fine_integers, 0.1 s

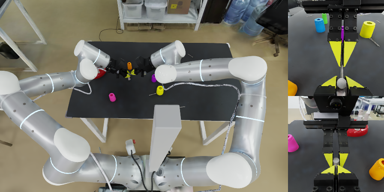R 610 117 74, -1 78 -63, 100 1 0, 2. L 610 154 51, 2 -71 -71, -100 -3 0, 13. Camera -85 8 969, 50 3 -87, 4 -100 -1
60993,11710,7431,-16756,-16983,-8001,176,60977,15425,5127,17872,-17357,7407,1270

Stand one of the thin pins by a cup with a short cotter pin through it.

60992,12281,7430,-16771,-16973,-8024,0,60973,15435,5113,17873,-17353,7417,0
